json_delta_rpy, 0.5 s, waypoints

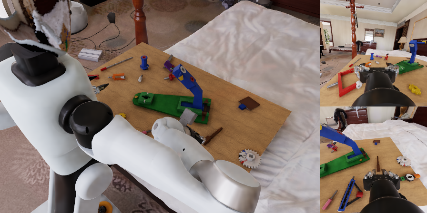R 414 -270 160, 70 -1 -71, -3 -100 -1, 31. L 340 286 198, 99 -3 -13, -2 -100 9, 101. Camera -198 -616 1003, 52 49 -70, 69 -72 0

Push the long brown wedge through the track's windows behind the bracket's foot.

{"right": {"position": {"x": 45.1, "y": -2.4, "z": -49.4}, "rotation": {"roll": -0.1, "pitch": 0.8, "yaw": -0.5}}}
